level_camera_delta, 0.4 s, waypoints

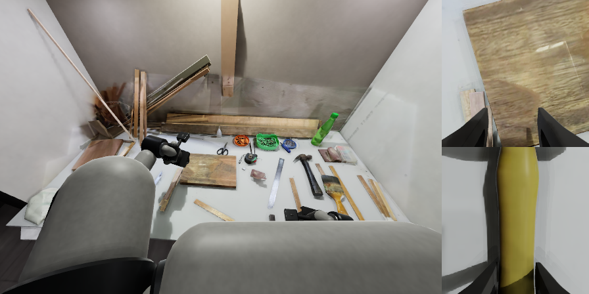R 301 651 178, -28 96 4, 15 0 99, 25. L -174 545 442, 16 87 47, 94 1 -34, 35. Base. Camera 672, 0 72 70, 100 0 0

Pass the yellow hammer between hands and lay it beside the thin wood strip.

R501500501500500499475 L500499500500500499500
